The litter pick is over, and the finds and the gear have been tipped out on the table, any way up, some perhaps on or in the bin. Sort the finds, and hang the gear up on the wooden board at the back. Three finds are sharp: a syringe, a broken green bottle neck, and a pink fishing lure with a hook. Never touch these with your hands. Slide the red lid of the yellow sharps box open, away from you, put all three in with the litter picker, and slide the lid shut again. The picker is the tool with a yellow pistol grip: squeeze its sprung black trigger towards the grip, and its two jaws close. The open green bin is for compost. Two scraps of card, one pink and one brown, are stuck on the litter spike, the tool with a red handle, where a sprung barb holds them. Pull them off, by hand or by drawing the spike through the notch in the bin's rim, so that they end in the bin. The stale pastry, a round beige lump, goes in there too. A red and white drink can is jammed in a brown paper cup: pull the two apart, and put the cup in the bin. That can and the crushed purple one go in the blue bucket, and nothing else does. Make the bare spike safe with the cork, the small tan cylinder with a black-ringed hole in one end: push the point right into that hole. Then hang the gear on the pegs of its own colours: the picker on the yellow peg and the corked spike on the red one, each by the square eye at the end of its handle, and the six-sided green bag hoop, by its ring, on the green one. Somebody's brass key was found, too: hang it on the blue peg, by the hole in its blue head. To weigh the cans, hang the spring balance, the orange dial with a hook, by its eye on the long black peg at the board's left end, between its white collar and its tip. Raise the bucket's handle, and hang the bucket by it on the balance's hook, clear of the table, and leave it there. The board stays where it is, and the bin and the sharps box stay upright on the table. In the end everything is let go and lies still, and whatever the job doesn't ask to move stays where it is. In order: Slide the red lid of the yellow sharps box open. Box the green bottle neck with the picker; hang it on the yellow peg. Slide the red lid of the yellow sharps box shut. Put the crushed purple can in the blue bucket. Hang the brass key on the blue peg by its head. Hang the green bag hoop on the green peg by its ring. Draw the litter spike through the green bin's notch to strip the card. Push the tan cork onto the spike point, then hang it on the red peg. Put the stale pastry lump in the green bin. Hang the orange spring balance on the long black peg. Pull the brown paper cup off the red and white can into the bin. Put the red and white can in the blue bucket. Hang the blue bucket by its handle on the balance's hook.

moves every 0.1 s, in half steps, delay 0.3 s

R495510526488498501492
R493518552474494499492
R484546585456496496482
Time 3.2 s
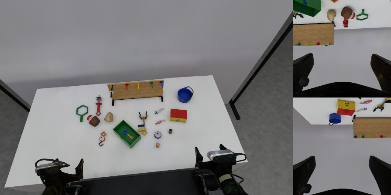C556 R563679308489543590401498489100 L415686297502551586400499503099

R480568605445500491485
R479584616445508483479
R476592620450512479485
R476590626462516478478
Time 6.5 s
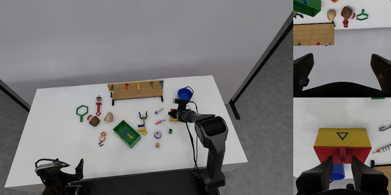C556 R548742381506587549401500513033 L415686297502551586400499503099

hold
hold
hold
hold
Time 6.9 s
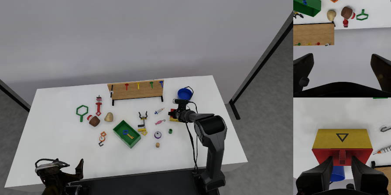C556 R548743381506587550401500513033 L415686297502551586400499503099

R502500498500502500474
R502500498500502500474
R501500506500502500487
R502500516
R505500531
R504498539
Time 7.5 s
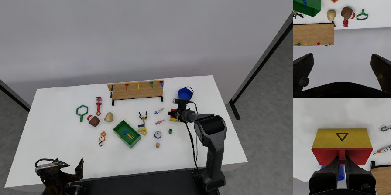C556 R548743382506586550401500513010 L415686297502551586400499503099

R506498545
R505498547
R506498545
R508500541
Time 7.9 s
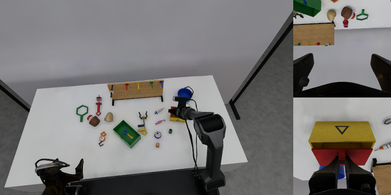C556 R548743388506586550401500513010 L415686297502551586400499503099

R505500531
R504500520
R503500508
hold
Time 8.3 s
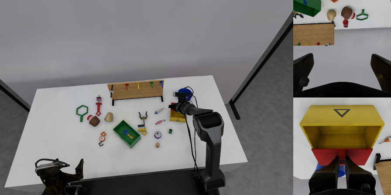C556 R549743395506586550401500513010 L415686297502551586400499503099

hold
hold
R502500500500500500521
R500500500500500500521
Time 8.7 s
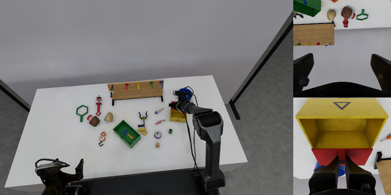C556 R549743396506586550401500513010 L415686297502551586400499503099

R500500500500500500512
hold
hold
hold
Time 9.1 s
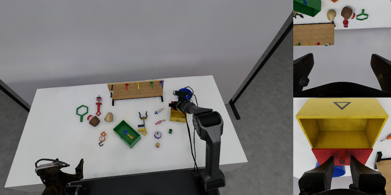C556 R549743396506587550401500513029 L415686297502551586400499503099

R498486496
R497472490
R484456478498490496500
R469440469497480492500
R436450456490456483506
R407466447484434476506
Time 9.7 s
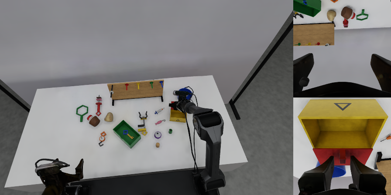C556 R550740395507587549401500513029 L415686297502551586400499503099

R385484441480416474508
R375490444480408476506
R373496445482404482508
R373504445481404484505
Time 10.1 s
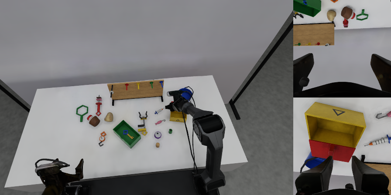C556 R538735388502590543402511481037 L415686297502551586400499503099

R373518441481402490507
R375530438479402492505
R378538436480400498505
R377542438482400502500
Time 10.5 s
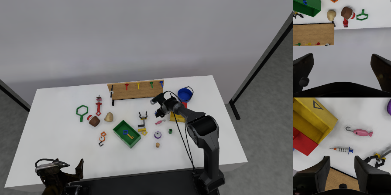C556 R520734382491594533423514438045 L415686297502551586400499503099

R383546440485404509500
R387546441487408513500
R412538451491428513500
R435528462493446511500
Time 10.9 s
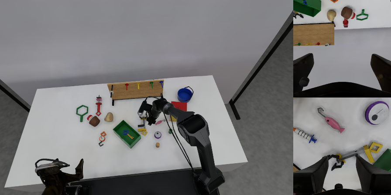C556 R500741373479597513468506405051 L415686297502551586400499503099

R462514476495470508500
R481504488498486504500
R491498493
R495498493
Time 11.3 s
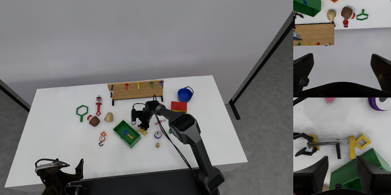C556 R486748367470595497508500400051 L415686297502551586400499503099

R495500491
R495500491
R495500493
R498500496
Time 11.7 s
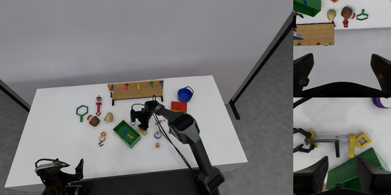C556 R485748367469595496510500401051 L415686297502551586400499503099

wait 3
R496508496
R495518493
R493532493
R491546493
R492548497
R492546499
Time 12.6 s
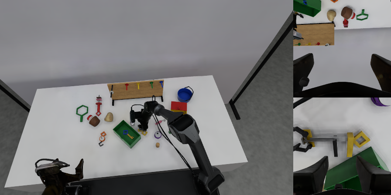C556 R484749365469595495511499401051 L415686297502551586400499503099

R496534502
R498524504
R500514504
R500508504
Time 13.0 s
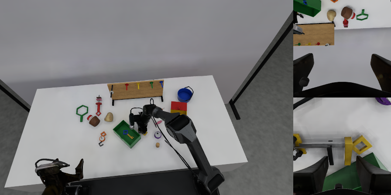C556 R483756364470595494511498401051 L415686297502551586400499503099

R500506504
R502504504
R502504504
R502504502
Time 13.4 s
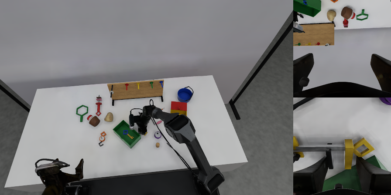C556 R482757364469595495511498401051 L415686297502551586400499503099

R502504500
hold
hold
hold
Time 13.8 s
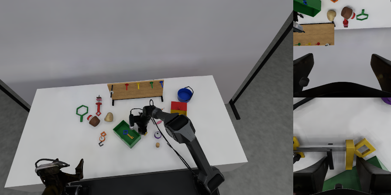C556 R482758364469595496511499401051 L415686297502551586400499503099

hold
R500500500500500500482
R500500500500500500482
R500486500500500500490
R500472502
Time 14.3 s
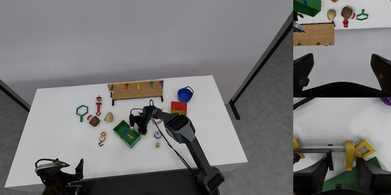C556 R482758364469595496510499401043 L415686297502551586400499503099

R500450500
R500430502
R500430504502500500506
R499440506
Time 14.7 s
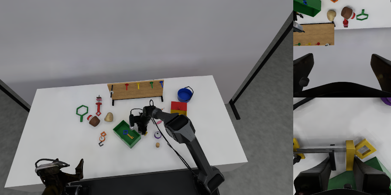C556 R482757364469595495510498401037 L415686297502551586400499503099

R499460506
R497472506
R497476506
R497478506
